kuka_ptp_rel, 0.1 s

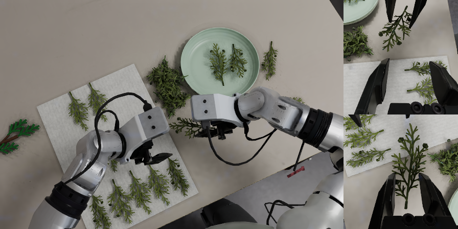R joints -50 -68 50 -15 53 38 41, 278 -81 93, 17 66 -73, 97 -26 0, 29. L joints -63 52 -55 -7 -44 38 -55, 269 -1 114, -6 -72 -69, -100 7 2, 52. Camera 89 54 926, 27 -11 -96, -36 -93 0

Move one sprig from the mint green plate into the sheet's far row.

R: PTP_REL {A1 -0.09, A2 -0.05, A3 0.32, A4 -0.08, A5 -0.60, A6 -0.70, A7 1.12}
R: GRIP(0.0)
L: PTP_REL {A1 -0.11, A2 -0.32, A3 -0.06, A4 0.23, A5 0.11, A6 -0.03, A7 -0.13}
L: GRIP(53.3)
